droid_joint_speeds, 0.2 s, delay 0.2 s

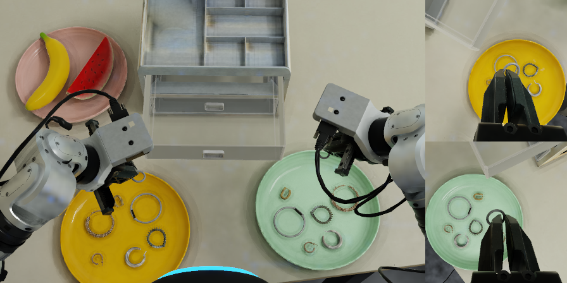R joints -50 -64 27 -5 12 61 80, 314 -157 155, 25 46 -85, 90 -43 3, 4. L joints -55 61 -28 -29 -27 84 -63, 275 119 148, 26 -43 -86, -90 -44 -4, 2. Camera -1 -2 874, 41 1 -91, 2 -100 0

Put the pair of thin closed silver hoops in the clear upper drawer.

[-0.58, 0.95, 0.59, 1.05, 0.24, -0.27, -0.56, 1.00, -0.61, -1.16, -0.28, 1.77, 0.41, -0.02, 0.27, 1.00]
